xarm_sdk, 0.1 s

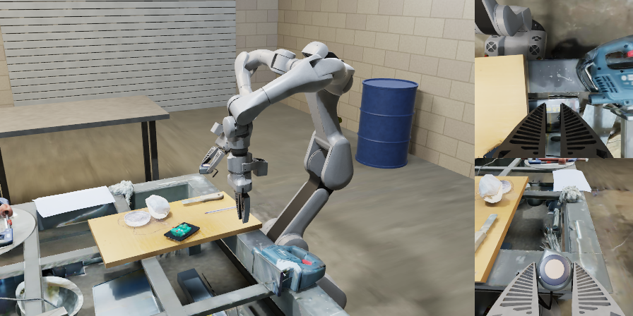R 433 -207 63, 66 9 -75, 13 -99 0, 66. L 476 381 95, -5 0 -100, -5 100 0, 25. Camera 984 1676 823, -33 -88 -34, -94 35 0
right.set_servo_cartesian([432.9, -206.7, 63.4, 179.8, -41.7, 7.7])
right.set_gripper_position(467)
left.set_servo_cartesian([476.3, 381.0, 94.8, -180.0, -3.0, -177.1])
left.set_gripper_position(175)

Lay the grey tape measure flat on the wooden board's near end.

right.set_servo_cartesian([433.9, -205.0, 64.8, 179.8, -41.9, 7.9])
right.set_gripper_position(339)
left.set_servo_cartesian([476.2, 381.0, 94.7, -180.0, -3.0, -177.0])
left.set_gripper_position(186)
